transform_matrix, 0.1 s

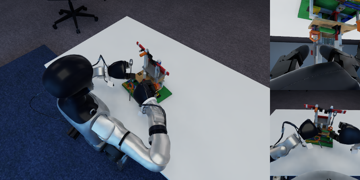R 278 -100 163, 84 13 -53, -16 99 -1, 20, tips -12 70 128, -13 98 125, -49 43 59. L 290 33 137, 63 -17 -76, 24 -89 40, 10, tips 5 73 124, 6 90 130, 46 40 57. Camera -106 -358 794, 43 39 -81, 67 -74 0
right matrix: -0.523 -0.164 0.836 0.278 -0.094 0.986 0.135 -0.100 -0.847 -0.008 -0.532 0.163; gripper: 0.020; thumb: -0.012 0.070 0.128; index: -0.013 0.098 0.125; middle: -0.049 0.043 0.059
left matrix: 0.741 0.236 0.629 0.290 0.430 -0.886 -0.173 0.033 0.517 0.398 -0.758 0.137; gripper: 0.010; thumb: 0.005 0.073 0.124; index: 0.006 0.090 0.130; middle: 0.046 0.040 0.057

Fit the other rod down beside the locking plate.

right matrix: -0.526 -0.161 0.835 0.278 -0.093 0.987 0.132 -0.102 -0.846 -0.008 -0.534 0.163; gripper: 0.026; index: -0.012 0.097 0.125
left matrix: 0.642 0.122 0.756 0.307 0.355 -0.922 -0.152 0.038 0.679 0.366 -0.636 0.165; gripper: 0.000
